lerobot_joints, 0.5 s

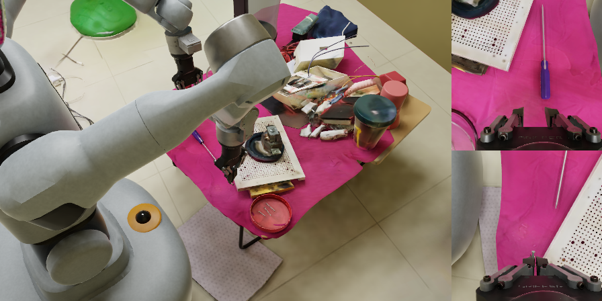R joints 49 77 -120 100 73 -28 -23, 423 -95 58, 0 1 -100, 99 12 0, 5. L joints -49 -56 119 -88 -58 11 42, 486 188 80, -2 -24 -97, -100 6 1, 30. Camera 1 -663 1038, 37 52 -77, 82 -58 0
{"right_j1.pos": 49.4, "right_j2.pos": 77.3, "right_j3.pos": -119.9, "right_j4.pos": 99.7, "right_j5.pos": 73.1, "right_j6.pos": -28.1, "right_j7.pos": -23.5, "right_grip.pos": 4, "left_j1.pos": -48.6, "left_j2.pos": -55.6, "left_j3.pos": 119.1, "left_j4.pos": -88.3, "left_j5.pos": -58.2, "left_j6.pos": 11.2, "left_j7.pos": 41.7, "left_grip.pos": 29}

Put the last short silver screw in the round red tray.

{"right_j1.pos": 51.8, "right_j2.pos": 71.4, "right_j3.pos": -126.5, "right_j4.pos": 98.6, "right_j5.pos": 66.6, "right_j6.pos": -21.7, "right_j7.pos": -27.4, "right_grip.pos": 0, "left_j1.pos": -48.6, "left_j2.pos": -55.6, "left_j3.pos": 119.1, "left_j4.pos": -88.3, "left_j5.pos": -58.2, "left_j6.pos": 11.2, "left_j7.pos": 41.7, "left_grip.pos": 30}
